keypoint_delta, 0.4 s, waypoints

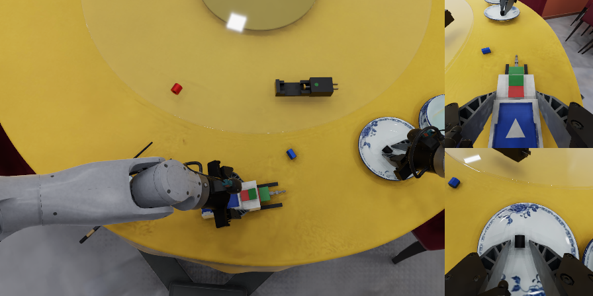R 402 916 295, -36 84 40, 75 0 66, 31. L 44 903 181, 64 76 10, 15 0 -99, 62. Camera 940, 0 95 31, 100 0 0

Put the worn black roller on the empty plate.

R500481499497501498504500504 L500500500499500512502500487
